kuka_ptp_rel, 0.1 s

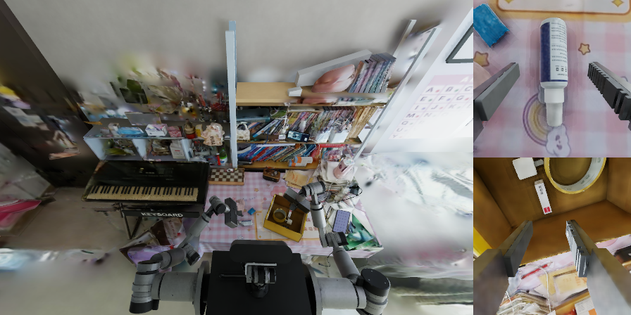R joints 150 -85 -105 -82 15 125 -126, 484 -268 151, 26 -4 -96, 61 78 13, 30. L joints -114 -99 130 -93 -29 93 35, 428 50 58, 5 -50 -86, -100 -9 0, 61. Camera -112 44 1203, 70 4 -72, 4 -100 -2

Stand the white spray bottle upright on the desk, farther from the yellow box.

R: GRIP(30.7)
L: PTP_REL {A1 -0.04, A2 -0.19, A3 0.08, A4 0.61, A5 0.12, A6 -0.42, A7 0.13}
L: GRIP(61.1)
